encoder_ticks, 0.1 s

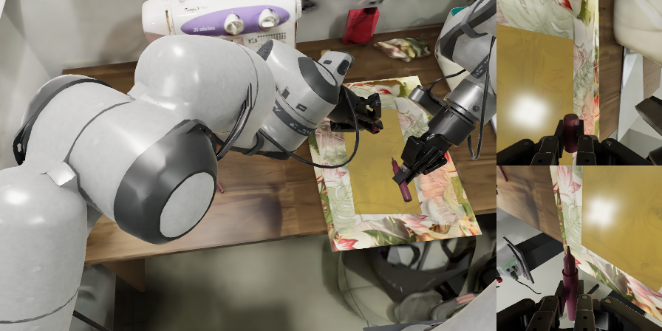R joints 7 23 -29 -128 33 96 -55, 351 -333 110, -45 63 -63, -2 -72 -70, 16. L joints -36 45 -11 -92 -71 149 20, 492 -309 104, -7 -75 -66, -3 -66 75, 16. Camera 2 5 873, 48 -2 -88, -9 -99 -3
2123,2306,1716,596,2424,3146,1417,16,1638,2557,1925,997,1241,3738,2275,16

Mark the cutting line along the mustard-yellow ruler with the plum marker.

2095,2327,1737,615,2491,3130,1376,0,1644,2559,1916,999,1240,3723,2270,0
